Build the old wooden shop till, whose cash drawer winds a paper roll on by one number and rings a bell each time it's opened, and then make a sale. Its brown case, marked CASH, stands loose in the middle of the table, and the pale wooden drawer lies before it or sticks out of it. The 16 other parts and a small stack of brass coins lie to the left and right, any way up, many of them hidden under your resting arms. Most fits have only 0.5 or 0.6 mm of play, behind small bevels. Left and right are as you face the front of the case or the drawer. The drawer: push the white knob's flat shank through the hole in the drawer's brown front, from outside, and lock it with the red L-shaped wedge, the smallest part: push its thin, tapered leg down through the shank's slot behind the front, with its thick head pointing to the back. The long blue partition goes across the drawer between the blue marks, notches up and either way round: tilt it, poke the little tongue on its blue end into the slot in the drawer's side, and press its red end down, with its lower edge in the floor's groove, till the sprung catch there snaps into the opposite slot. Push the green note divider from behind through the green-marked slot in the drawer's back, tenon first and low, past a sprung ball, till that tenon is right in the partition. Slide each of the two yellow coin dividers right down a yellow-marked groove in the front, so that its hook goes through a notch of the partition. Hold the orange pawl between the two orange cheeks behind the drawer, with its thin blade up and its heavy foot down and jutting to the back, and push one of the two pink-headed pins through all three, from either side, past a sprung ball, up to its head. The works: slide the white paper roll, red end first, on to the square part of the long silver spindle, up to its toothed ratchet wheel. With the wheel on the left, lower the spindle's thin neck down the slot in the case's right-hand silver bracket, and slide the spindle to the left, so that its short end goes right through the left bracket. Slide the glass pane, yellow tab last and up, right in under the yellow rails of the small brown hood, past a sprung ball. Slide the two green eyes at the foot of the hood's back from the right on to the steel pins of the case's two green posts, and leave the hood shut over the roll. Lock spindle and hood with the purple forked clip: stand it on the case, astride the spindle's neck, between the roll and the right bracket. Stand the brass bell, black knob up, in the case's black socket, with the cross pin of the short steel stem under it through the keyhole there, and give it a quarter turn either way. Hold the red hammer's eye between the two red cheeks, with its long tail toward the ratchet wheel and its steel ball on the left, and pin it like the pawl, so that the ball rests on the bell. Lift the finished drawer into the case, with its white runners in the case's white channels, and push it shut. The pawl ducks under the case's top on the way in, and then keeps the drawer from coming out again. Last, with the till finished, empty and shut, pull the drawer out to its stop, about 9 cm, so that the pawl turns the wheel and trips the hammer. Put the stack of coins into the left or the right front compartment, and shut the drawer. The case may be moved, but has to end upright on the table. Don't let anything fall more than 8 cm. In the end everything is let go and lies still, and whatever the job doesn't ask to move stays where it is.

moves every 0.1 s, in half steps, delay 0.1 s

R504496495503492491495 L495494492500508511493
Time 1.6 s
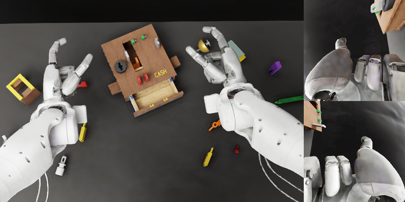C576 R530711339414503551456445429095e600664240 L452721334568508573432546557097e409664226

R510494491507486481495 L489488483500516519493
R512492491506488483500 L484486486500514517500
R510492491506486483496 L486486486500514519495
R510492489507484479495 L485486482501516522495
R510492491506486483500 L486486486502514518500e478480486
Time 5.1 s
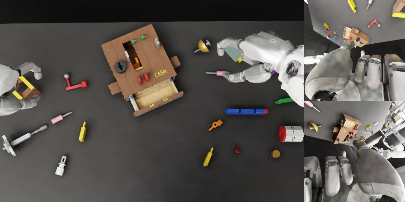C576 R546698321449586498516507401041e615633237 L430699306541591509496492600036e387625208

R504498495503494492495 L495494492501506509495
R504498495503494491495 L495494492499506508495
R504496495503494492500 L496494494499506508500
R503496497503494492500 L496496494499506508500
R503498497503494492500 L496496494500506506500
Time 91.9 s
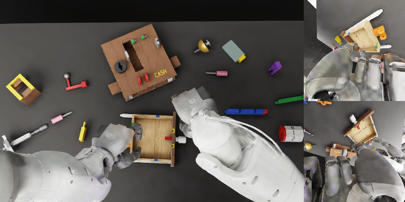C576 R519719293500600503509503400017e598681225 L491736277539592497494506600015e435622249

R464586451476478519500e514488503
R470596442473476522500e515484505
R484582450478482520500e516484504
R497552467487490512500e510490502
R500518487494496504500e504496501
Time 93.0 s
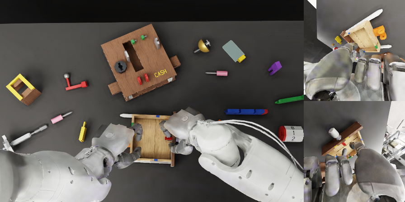C576 R513741280483597480528485405009e601678226 L491736277539592497494506600015e435622249

hold
hold
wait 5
R500504500
R500506500
R500506500
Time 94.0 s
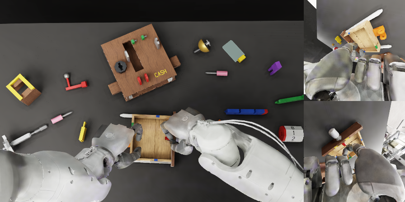C576 R513741280483597480528485405000e601678226 L491736277539592497494506600015e435622249

R500508500
R500506500
R497506501
R499508502
R500506500
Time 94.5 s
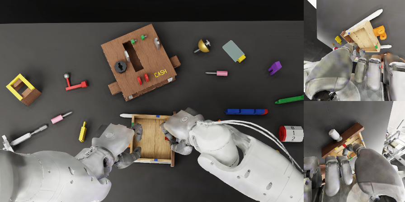C576 R513743280483597480527485405000e601678226 L491736277539592497494506600015e435622249

R500506500
R500506500
R500506500
R500508500
R500508500
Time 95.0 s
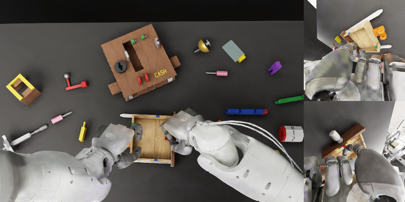C576 R513745280483597480527485405000e600678226 L491736277539592497494506600015e435622249

R500508500
R500506500
R498506499
R498506499
R500506500
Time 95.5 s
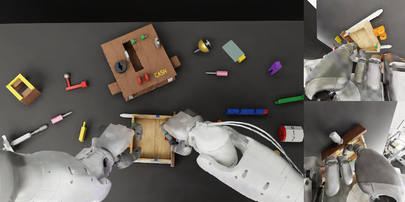C576 R513746280483597480527485405000e600679226 L491736277539592497494506600015e435622249

R500506500
R500500500
R500500500
hold
hold
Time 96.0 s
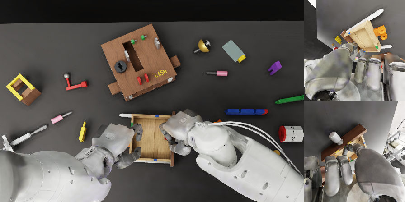C576 R512746280483597480528486405000e600679226 L491736277539592497494506600015e435622249

hold
R502484501
R502468501
R501456503
R502450501
R502470501
R501494503
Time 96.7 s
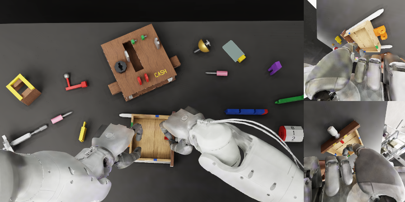C576 R512737280483597480528485405000e602677226 L491736277539592497494506600015e435622249

hold
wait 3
R562514535508512490500e519490488
R708534602523540466500e557468465
R822530633534556446500e578446449
R700510570519532466500e547464470
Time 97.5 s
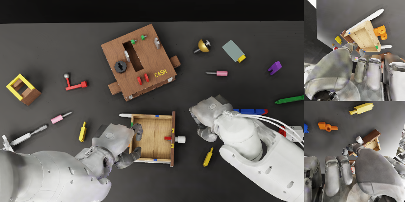C576 R552741298503600497501497400000e609672221 L491736277539592497494506600015e435622249

R616496531511518481500e525478484
R570496519509510488500e514488490
R523498506502502494500
R500500500
hold
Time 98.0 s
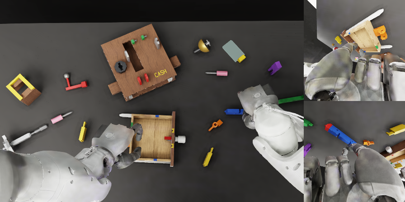C576 R566741302512599502493502400000e615667217 L491736277539592497494506600015e435622249

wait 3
R500500500500500500522
R500500500500500500522
R500500500500500500513
hold
hold
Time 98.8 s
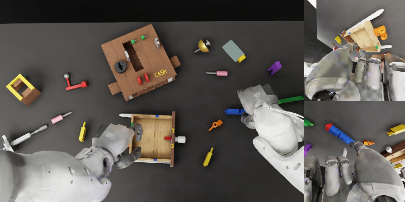C576 R566741302512599502494503400019e615668217 L491736277539592497494506600015e435622249

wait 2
R502512501
R504524501
R500520500
R500518500
R502522501
